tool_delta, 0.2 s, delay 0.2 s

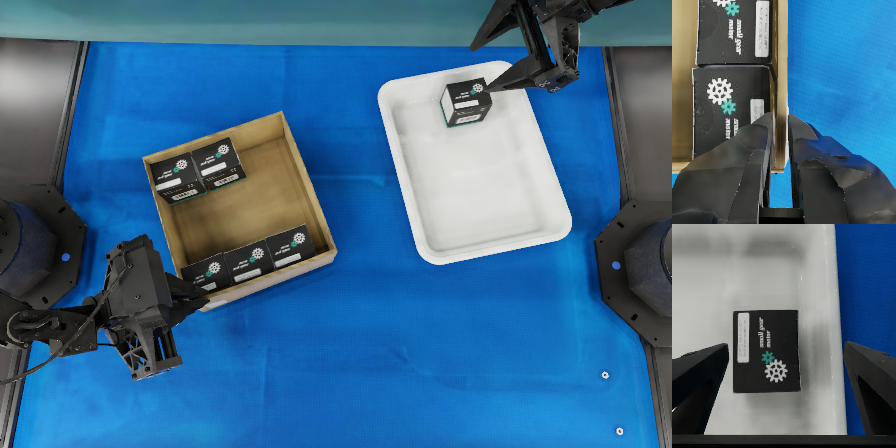R 206 576 401, -65 76 -10, -18 -2 98, 64. L -176 609 81, 61 76 22, 33 1 -94, 6. Camera 687, -1 96 28, 100 1 0

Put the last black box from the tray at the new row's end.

R503483511506501499499 L500500500500500500495
